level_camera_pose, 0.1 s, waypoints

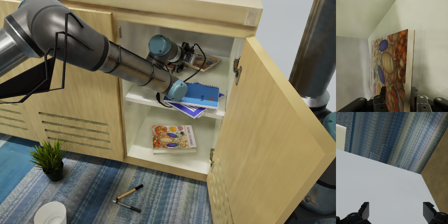R 764 136 783, -3 88 47, -100 1 -9, 88. L 124 518 1034, 44 55 71, -29 84 -47, 41. Camera 1006, 4 63 78, 100 -6 0
R691534446497588547400501491088 L531630508544555571471584453041

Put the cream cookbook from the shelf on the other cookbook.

L531627509544547576476588459040
